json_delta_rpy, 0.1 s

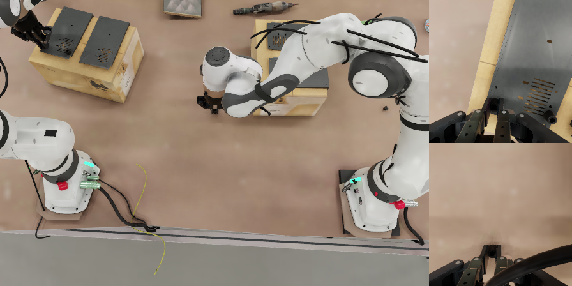R 265 36 21, -1 0 -100, 2 -100 0, 16. L 402 643 191, 0 -1 -100, 3 -100 1, 16. Camera -278 22 1205, 33 1 -94, 5 -100 1

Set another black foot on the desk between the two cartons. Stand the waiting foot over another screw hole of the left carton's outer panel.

{"right": {"grip": 0.00}, "left": {"position": {"x": 0.4, "y": 0.1, "z": 0.2}, "grip": 0.00}}
